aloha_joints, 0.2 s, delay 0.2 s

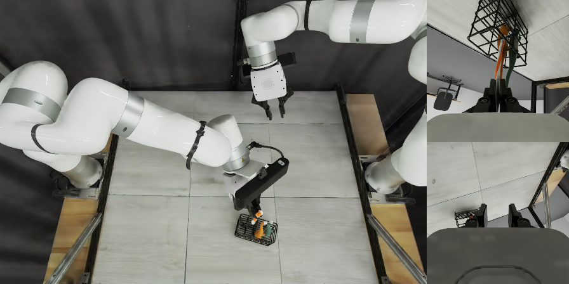R joints -40 24 14 92 17 103 -293, 136 -128 229, -59 -32 -74, 2 -92 38, 30. L joints -12 17 6 66 -71 40 94, -168 -56 180, -62 -37 -69, 63 -76 -16, 5. Camera -328 64 981, 43 1 -90, 2 -100 0
[-0.205, 0.302, 0.097, 1.158, -1.248, 0.690, 1.639, 0.05, -0.694, 0.418, 0.236, 1.599, 0.305, 1.796, -5.108, 0.34]

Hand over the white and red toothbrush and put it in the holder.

[-0.188, 0.392, 0.070, 1.156, -1.353, 0.656, 1.765, 0.00, -0.694, 0.418, 0.236, 1.599, 0.305, 1.796, -5.108, 0.34]
